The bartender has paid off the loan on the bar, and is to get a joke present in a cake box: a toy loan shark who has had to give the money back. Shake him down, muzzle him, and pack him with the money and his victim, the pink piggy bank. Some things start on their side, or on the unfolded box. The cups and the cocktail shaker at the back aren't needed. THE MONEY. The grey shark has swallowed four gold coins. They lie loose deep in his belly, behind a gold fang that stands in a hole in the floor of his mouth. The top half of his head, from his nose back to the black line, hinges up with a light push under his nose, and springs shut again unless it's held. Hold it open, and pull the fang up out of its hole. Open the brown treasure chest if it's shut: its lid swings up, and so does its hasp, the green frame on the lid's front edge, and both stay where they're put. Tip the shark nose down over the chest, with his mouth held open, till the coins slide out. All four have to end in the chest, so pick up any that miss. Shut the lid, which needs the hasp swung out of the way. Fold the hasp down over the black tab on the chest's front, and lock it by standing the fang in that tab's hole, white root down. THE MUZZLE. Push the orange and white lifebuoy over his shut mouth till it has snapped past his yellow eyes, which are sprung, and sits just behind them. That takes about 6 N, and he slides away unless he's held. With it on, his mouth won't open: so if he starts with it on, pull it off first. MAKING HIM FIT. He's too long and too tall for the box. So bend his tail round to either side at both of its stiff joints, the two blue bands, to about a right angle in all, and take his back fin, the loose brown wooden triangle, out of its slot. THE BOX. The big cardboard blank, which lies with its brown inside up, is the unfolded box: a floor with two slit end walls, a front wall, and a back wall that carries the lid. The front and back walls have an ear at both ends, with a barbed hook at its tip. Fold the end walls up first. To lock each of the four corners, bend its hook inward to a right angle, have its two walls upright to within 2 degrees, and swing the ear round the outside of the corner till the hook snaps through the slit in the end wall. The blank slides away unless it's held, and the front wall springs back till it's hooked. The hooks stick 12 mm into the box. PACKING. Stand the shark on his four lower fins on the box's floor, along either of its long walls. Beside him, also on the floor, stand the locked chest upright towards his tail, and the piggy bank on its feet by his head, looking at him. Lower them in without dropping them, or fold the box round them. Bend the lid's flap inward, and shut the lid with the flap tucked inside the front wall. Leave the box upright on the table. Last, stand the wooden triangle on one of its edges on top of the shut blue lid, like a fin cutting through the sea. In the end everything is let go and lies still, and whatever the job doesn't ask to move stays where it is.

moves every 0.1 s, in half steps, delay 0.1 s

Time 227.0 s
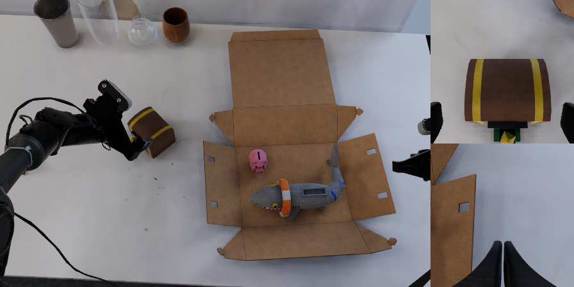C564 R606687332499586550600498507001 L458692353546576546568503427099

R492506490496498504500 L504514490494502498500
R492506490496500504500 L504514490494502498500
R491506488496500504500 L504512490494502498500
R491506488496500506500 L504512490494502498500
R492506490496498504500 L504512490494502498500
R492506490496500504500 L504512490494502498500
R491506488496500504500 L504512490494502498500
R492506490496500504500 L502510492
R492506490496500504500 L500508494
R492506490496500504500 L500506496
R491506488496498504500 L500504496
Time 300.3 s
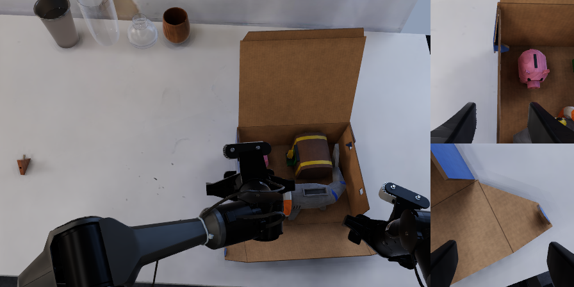C564 R581698289506599510589499453073 L517688322497582558600500506043

R485508487500522500500 L498488506
R489506488500518500500 L498488506
R494504490500510500500 L500488506
R498502492 L500488504
R500502494 L498488504
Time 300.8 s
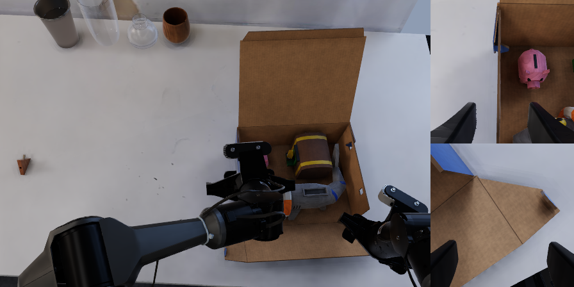C564 R579698289507599510583500444073 L517688322496582558600500506043

R502504492 L498488506
R502504492 L498488506
R502504492 L498488504
R502502494 L498488504
R502502494 L498488506
R502502494 L498488506
R502502496 L498488506
R502502496 L498488504
R500502496 L498488504
R500502496 L500488504
R502502496 L500488504
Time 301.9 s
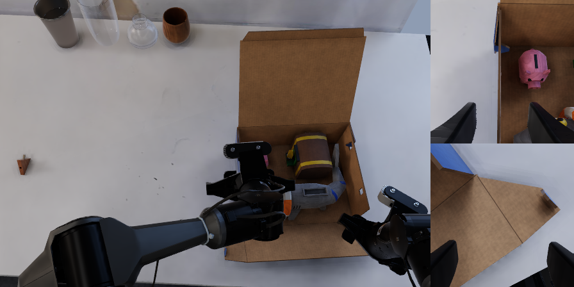C564 R579699288507599510583500444073 L517688322496582558600500506043

R502502496 L500488504
R502502496 L500490504
R500502496 L500490504
R500502494 L500490504
R500502494 L500490504
R502502496 L500490504
R502502496 L498492504
R502502496 L498494502
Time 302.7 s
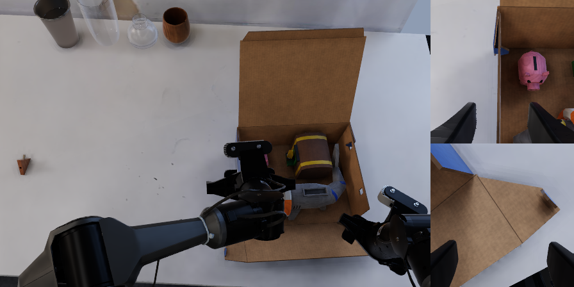C564 R579699288507599510583500444073 L517687323496581558600501506043

R500502496
R500502496
R502502496
R476506497500510500500 L500520500488500499500
R452510498500522500500 L500544498476500499500
R436514497500534500500 L502564496466500498500
R432518497498538500500 L504576494462500498500
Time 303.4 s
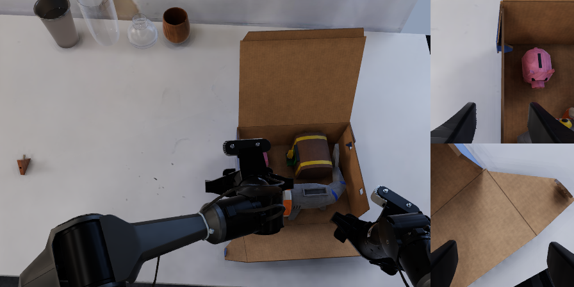C564 R573699288507599510580500439073 L516690323494585553600503507043

R432518497498538500500 L508554492474502495500
R430514501500538500500 L510528492486502495500
R454520504500526500500 L512510493494502494500
R478530505500514500500 L510506496
R496538502 L510506496498500496460
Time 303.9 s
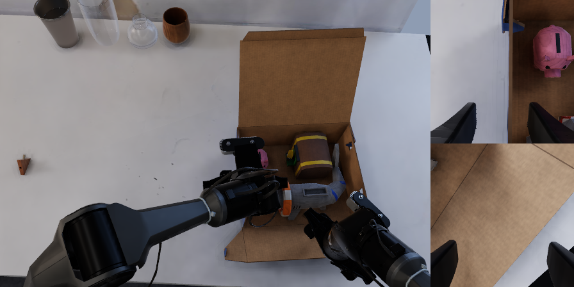C564 R561703288509599507564500423073 L515698323494591541600504507043

R502544498 L510506498498500496460
R504532494 L510504498498500496472
R504518494 L508506496498500496492
R506492508498500498490 L502512496
R511476522498500496490 L502518496
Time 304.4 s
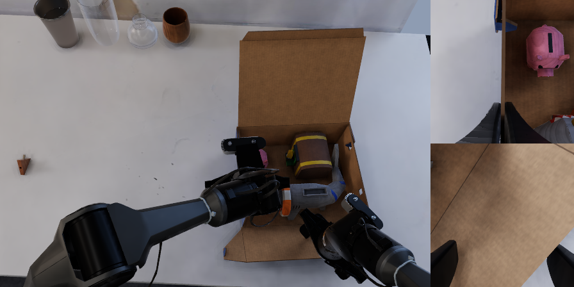C564 R560709289509599508563501422071 L516698323496591541600502506002

R513462531498500496483 L502524496
R512452542500498498487 L500528496
R510452550502496500482 L500528494
R506458556504496502487 L500528494
R504470546504496502494 L500528494
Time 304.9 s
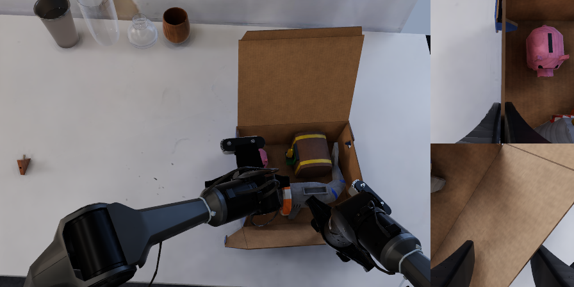C564 R563701294511599506561497421043 L516698323496591541600501507002

R504482538502496502487 L500528494
R505488528498498500488 L500528494
R505492526498498500494 L500528494
R505494520 L500528494
R505494516 L500528494
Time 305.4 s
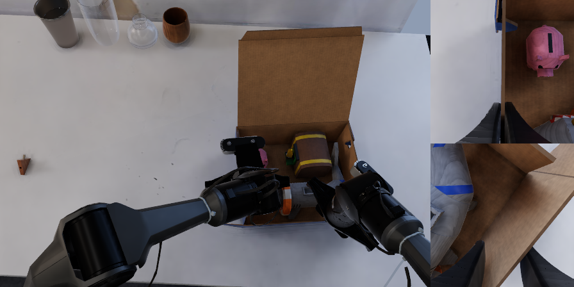C564 R563698302510599508563500422028 L516698323496591541600501507002

R505496516 L500528494
R505496516 L500528494
R505496518 L500528494
R505496514 L500528494
R504498508 L500528494
